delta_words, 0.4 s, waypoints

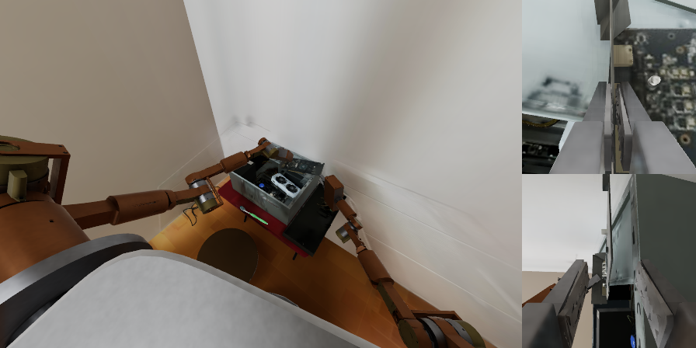R 286 702 583, -22 18 96, 17 98 -14, 27. L 105 720 753, 41 80 43, 86 -18 -47, 2. Base. Head 23 49. Camera 919, -3 74 67, 100 4 0

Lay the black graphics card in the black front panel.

R left 11 down 9 away 42 cw 1 close 1 L tipaway 0 close 2 E499499
